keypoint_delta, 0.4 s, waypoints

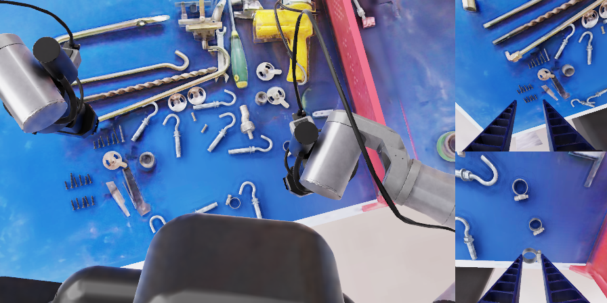R 169 1103 105, 0 100 0, 95 0 32, 29. L -273 992 190, 0 100 0, 99 0 -17, 40. Camera 1162, 0 99 15, 100 0 0

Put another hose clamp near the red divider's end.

R509503550526499509472499490 L500500500495500501504500499
